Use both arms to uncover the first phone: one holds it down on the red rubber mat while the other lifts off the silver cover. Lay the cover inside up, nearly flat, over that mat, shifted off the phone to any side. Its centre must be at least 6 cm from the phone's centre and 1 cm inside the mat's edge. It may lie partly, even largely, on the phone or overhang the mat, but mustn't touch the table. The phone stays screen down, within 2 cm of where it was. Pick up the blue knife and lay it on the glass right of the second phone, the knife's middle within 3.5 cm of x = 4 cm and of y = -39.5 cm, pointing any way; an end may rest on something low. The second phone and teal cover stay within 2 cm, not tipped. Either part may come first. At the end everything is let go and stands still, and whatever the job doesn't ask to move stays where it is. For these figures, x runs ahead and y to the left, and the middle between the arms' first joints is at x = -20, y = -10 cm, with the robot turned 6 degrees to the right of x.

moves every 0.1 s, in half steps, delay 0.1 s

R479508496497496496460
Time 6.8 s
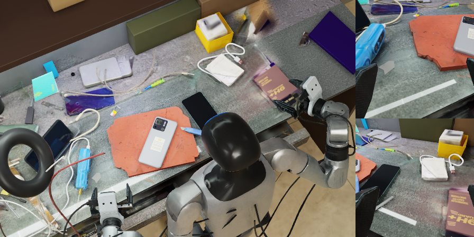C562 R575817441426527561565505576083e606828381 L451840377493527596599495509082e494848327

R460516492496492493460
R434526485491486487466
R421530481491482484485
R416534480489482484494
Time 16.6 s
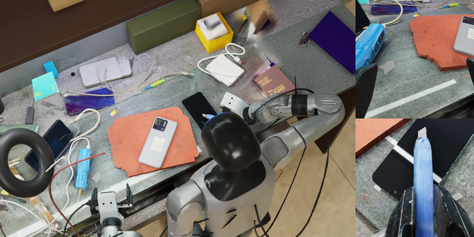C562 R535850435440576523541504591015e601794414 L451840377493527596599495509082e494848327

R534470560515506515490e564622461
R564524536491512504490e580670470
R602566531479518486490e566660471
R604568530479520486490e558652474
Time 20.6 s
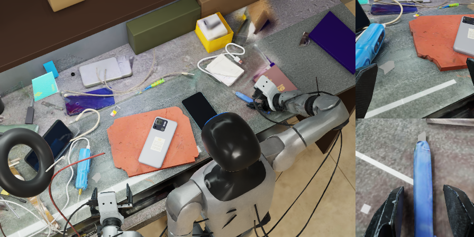C562 R559859457437566540557504582035e601793412 L451840377493527596599495509082e494848327

R496460501
R494448499
R498466498497506505500
R502486500497508505500
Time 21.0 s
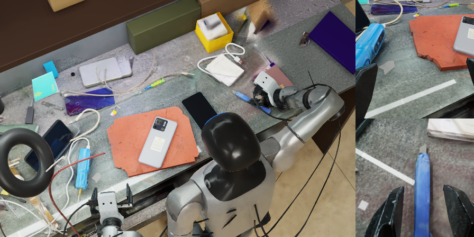C562 R558853457437567540555502584035e596785414 L451840377493527596599495509082e494848327

R502498502497506505500
R502498502
R503498504
R505498503
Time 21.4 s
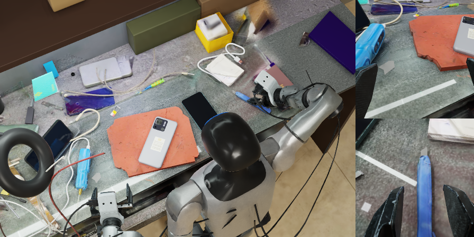C562 R558852457436566539556504583035e594783415 L451840377493527596599495509082e494848327

R505498503
R505498505
R503500504
R505500505
R505498505
R505498503
R503500504
R503500504
R503500504
R505500503
R503500504
R505500503
R505500503
R505500503
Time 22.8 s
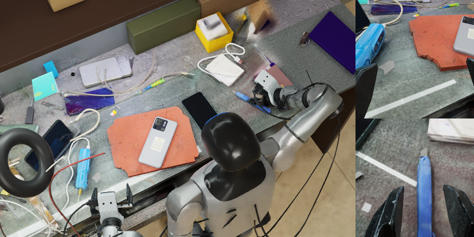C562 R558852457436566539556504583035e594783415 L451840377493527596599495509082e494848327

R505500503
R505500503
R505500503
R505500503
R502500502
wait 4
R491496496506494501464 L501500506499504506460
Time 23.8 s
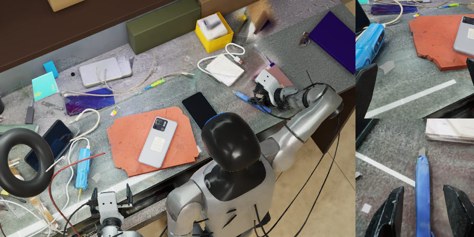C562 R558852457437566540557504582035e594783415 L451840377493527596599495509082e494848327

R482494489513488502464 L504500509496508511460
R472492483517482503479 L505500513493512518460
R467494476517476503500 L503500516494514520460e493482477
R467496476519476502500 L505500517494516520464e495478473
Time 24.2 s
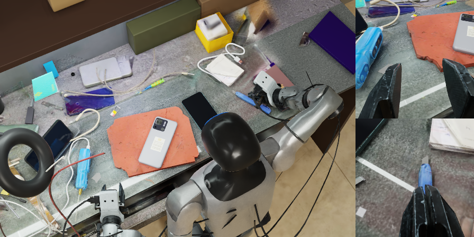C562 R556850457434562542553499584000e595783414 L451840378495529596600502505028e494848326

R471496477516480501500e517516493 L507498515497514515481
R467492478517478503500 L505496517499512516500
R470498473515478501500 L505498515495514517500
R476506470514478499500 L503498516494514520500e486480482
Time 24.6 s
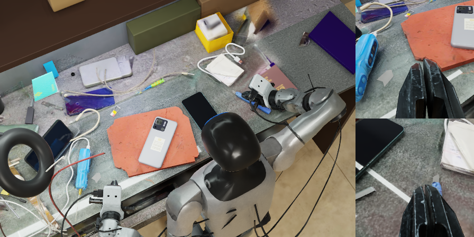C562 R551848455428555542545491589000e597786413 L453840381500531595599511496000e493845323

R473498475515478501500 L502500512493512518500e489476478
R469492478517478503500 L505498513497512517500
R465490476519476502500 L504496518499514516500
R460488475521476504500 L503498516496514519500
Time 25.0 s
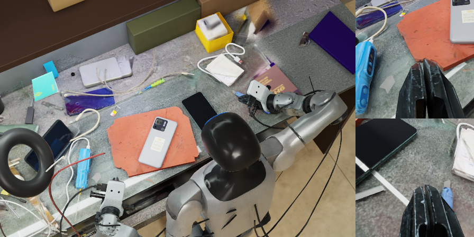C562 R547849453424552540537485592000e599788413 L453840384504535594597521488000e491843321

R465488478519478502500 L500500512495510517500e485484489
R467490478518478500500 L502500512495510517500e487482486
R465490476520476500500 L503498514495512517500
R462490475523474502500 L505494515498514519500
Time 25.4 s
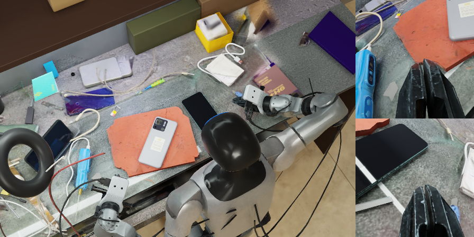C562 R542847450419547537529476593000e600791413 L454841386507539592593531480000e488841320

R467492478521478502500 L500498512497512517500
R469492478520478500500 L500500510495512517500
R467490476520478500500 L500500512493512518500e481484496
R464490474522476500500 L502500512494514520500e480482494
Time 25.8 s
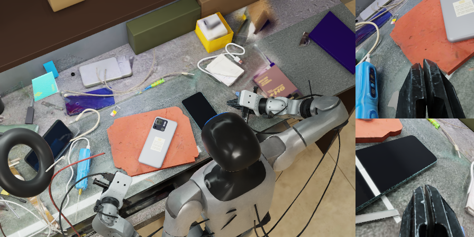C562 R538846448415542533519467592000e602795413 L455840388511541590588539472000e486840320

R469492478520478500500 L500500510497512517500
R469492478520478498500 L500500510497510517500
R469492476522478498500 L500500510498512519500
R466492472522476500500 L500498510496514521500
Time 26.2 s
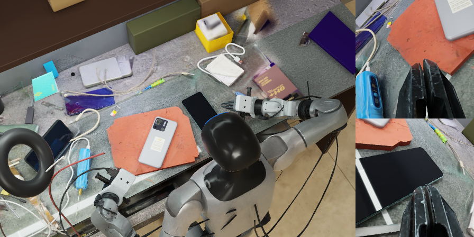C562 R533845446412539528510458590000e603799413 L456841390514545588581546464000e483838320

R471492475520478500500 L500498508497512517500e484486499
R471492477520478498500 L500500508495512517500e483482497
R471494475522478496500 L500498510498514519500
R468496472524478497500 L500498510498514519500
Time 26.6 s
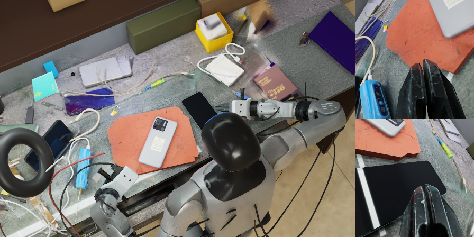C562 R528844443409536522501449586000e603802413 L457841392517549586572553456000e480836320

R473498475520480496500 L498498509499512516500
R473498475520480496500 L499500506497512517500
R472498473522480496500 L500500508498514519500
R470498471524478495500 L500498508498516521500e480482502
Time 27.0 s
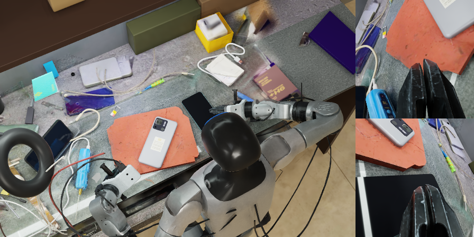C562 R523844440408536517492441581000e602806414 L458841394519551584563559449000e478835321

R475498474520480496500 L497498507499512516500e484480499
R475496476520480496500 L497498507499512516500
R475496474522480496500 L498496509499514516500
R470496473526478497500e491530508 L498496511500516518500
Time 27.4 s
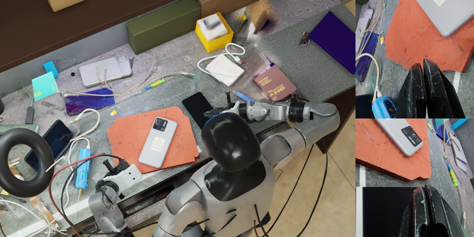C562 R519843437407536511483434573000e601809416 L458841395522555581552563443000e475833322

R475496476522482498500e491528506 L499498506499512516500
R475494478522482498500 L499500506499512516500
R473490479526480497500 L499498506498516519500
R471492475528476496500 L498496509498518521500e479480506
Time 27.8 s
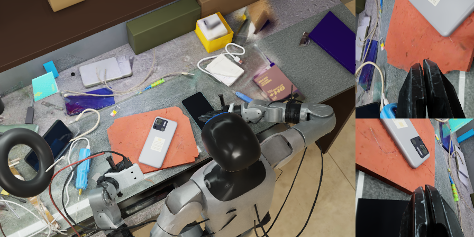C562 R514843434407537505475428565000e600813417 L459841396524557578541567438000e473832323

R479496478522482496500 L497498505499512515500e484480501
R480496480522482498500 L497498505501512514500
R475496476522480498500 L497496507501514516500
R470494473526476499500 L498496509500518520500
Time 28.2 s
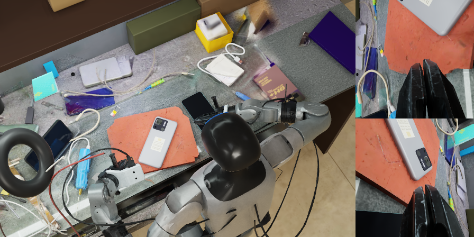C562 R510843430408539499466423554000e597816420 L460842397526561575529569434000e470829324

R480496484520484498500 L497498505501514516500
R482498483520484498500 L497498505501514516500
R478496480524482497500 L497496507500516518500e485482507
R473494477528478498500 L499496506500518520500e482478510
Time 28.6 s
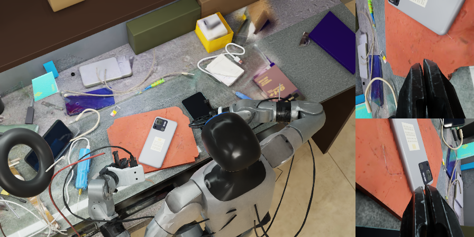C562 R506843427409541493460419542000e594818422 L460842398528563572515571431000e468828326

R475496476528476496500 L499496506500520520500
R475496474528474496500 L500496508502520520500
R475496478526476497500 L498496509502520520500
R477498478528476498500 L499500506502520520500
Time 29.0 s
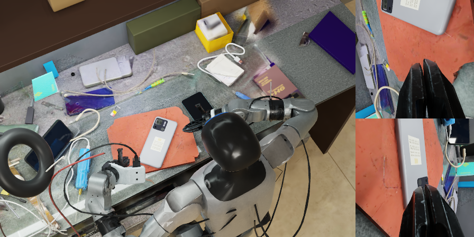C562 R502842423412545486453416525000e589820426 L462842400530567568498571430000e465825328

R477498476528476498500 L499500506500522522500
R477496478526478499500 L499498506500520520500
R477496478526476499500 L499498506500520520500
R476496480528476498500 L501500506500522520500
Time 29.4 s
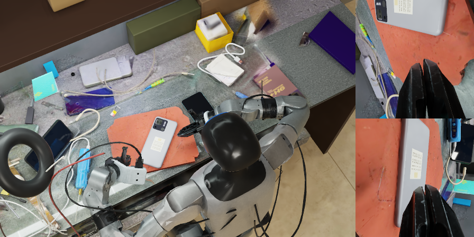C562 R498843419416549479448415508000e583821429 L463843401531571564481570431000e462824331

R478496480526476499500 L501498506502520518500
R478496480526476499500 L501500504502520518500
R478496480528476498500 L501500506502522520500
R478496482526478499500 L499500506502520520500e487482517
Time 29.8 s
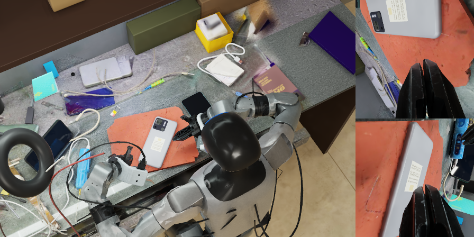C562 R494843415420555474446416490000e577820432 L464843402532574559464568435000e460822334

R478498482526476499500 L501502504500522520500e489482516
R476498480526474499500 L503502505502522520500
R476496482525476501500e458502506 L504498507503520516500
R478498482527478501500e458502504 L503500505501520516500
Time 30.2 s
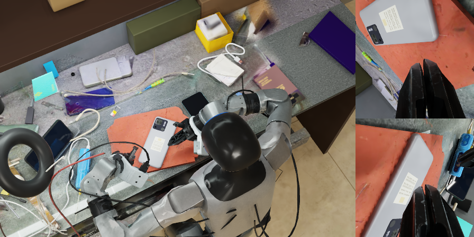C562 R490843411426560469446420472000e570819434 L466845402532577554448563442000e459821338

R476496484527476501500 L503502505502522518500
R475492487527478503500 L503502504502522518500
R479500486523478502500 L502502502501520516500
R481500487521480502500 L503502504503518514500
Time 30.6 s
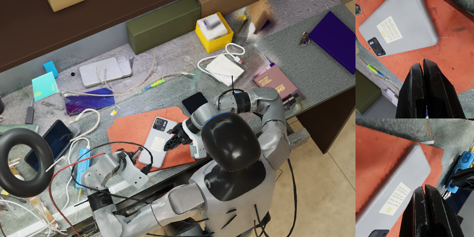C562 R487844407432566467450426456000e563819435 L468846403532580550435557450000e457820341

R481498487521480502500 L503502504503516514500
R482498489519482502500 L503500504502514512500
R482498489517484505500 L501498506502514510500
R484498491517484505500 L503498505504514509500
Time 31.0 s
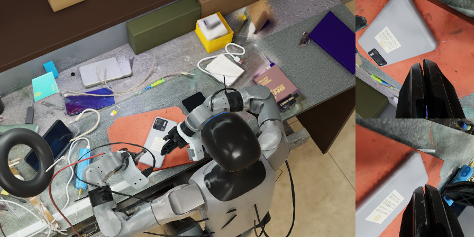C562 R485846404438570465454431444000e557817435 L469847403532583546426552458000e457820343

R484494491515484505500 L501498506504512509500
R484494493515486505500 L499498504504510507500
R484494493513488505500 L499496506504510507500
R484494493513488505500 L499496506504508507500
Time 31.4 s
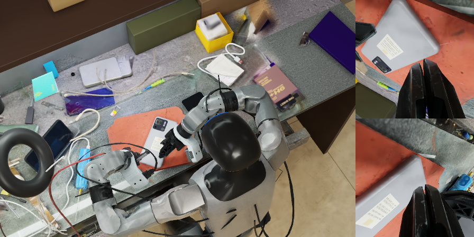C562 R484847402441572464458435437000e554816435 L471848403532584544420549465000e456820345

R487492495511490506500 L497496507503506505500
R487492495511490506500 L499494506503506505500
R486492493511490506500 L499494506504508507500
R484492491511488506500 L499496506504508507500
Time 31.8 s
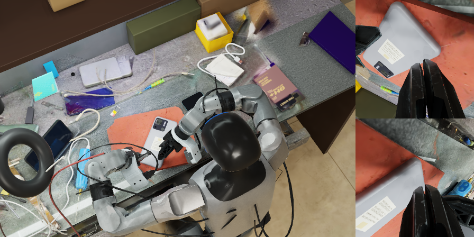C562 R483848401443574464461438432000e551815435 L471849403532585542417547469000e456821346

R484492493511488506500 L499496506505508507500
R484492493511488506500 L501496506505508507500
R484492493511488506500 L502494508505508507500e497490507
R484492493511488506500 L502494508504510507500e495488507
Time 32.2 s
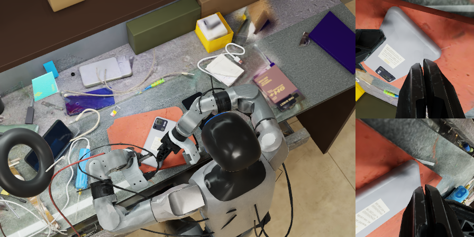C562 R482848400446576464465440428000e549814434 L472849403531586541414544473000e456821347

R485492495511490506500 L499494506504508507500
R487492496509492504500 L497494505503504505500
R489490498507496505500 L495492505
R489488498505498507500 L495490507
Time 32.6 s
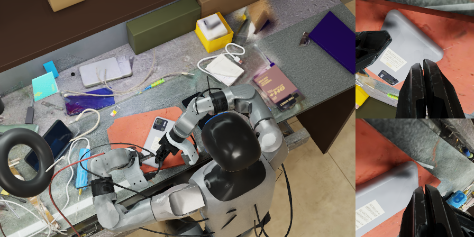C562 R481849399448577464468443424000e546813434 L473850403531587539412542477000e455820348

R489486498504498507500 L495490507
R491486496504496507500 L495490507
R491488496504496507500 L495490507
R491488498505498507500 L495490507
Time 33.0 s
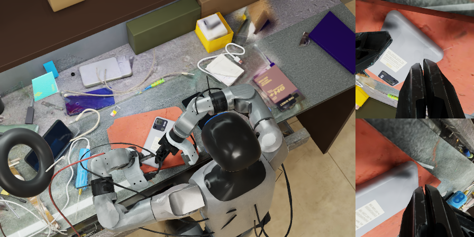C562 R481849399448577464468443424000e546813434 L473850403531587539412541477000e455820348

R490488500505498507500 L495490507
R489488498505498507500 L495490507
R489488498504498507500 L495490505
R489488498504498507500 L495492505
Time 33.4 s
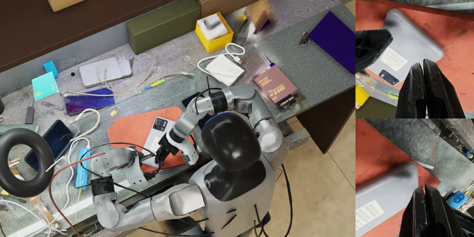C562 R481849399448577464468443424000e546813434 L473850403530587540412541478000e455820349

R491488498504498507500 L496494503
R492488500505498505500 L496496503
R491488498505498505500 L498498500
R491488498503498505500 L496498501
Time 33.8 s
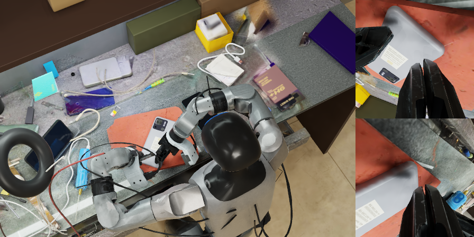C562 R481849399448577464468443424000e546813434 L473849403530586540411541478000e455820349

R489486498504498507500 L498498500
R489486498504498507500 L498498502
R489486498504498507500 L498498502
R491486496504498507500
R491486496504498507500 L498498502
R491486496504498507500
